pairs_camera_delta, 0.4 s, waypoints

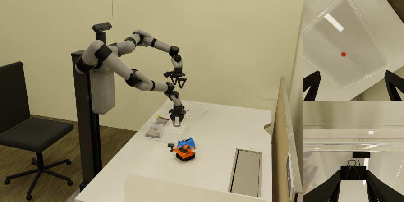R 165 151 1995, -3 96 27, 94 12 -32, 35. L 191 -114 2219, 0 94 34, -42 -31 86, 89. Camera 850, 0 -94 -34

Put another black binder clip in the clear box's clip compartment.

R: position x=+0 y=+0 z=+0 rotation rx=-0.1 ry=+0.1 rz=-0.5 grip=+15 | L: position x=+0 y=+0 z=+0
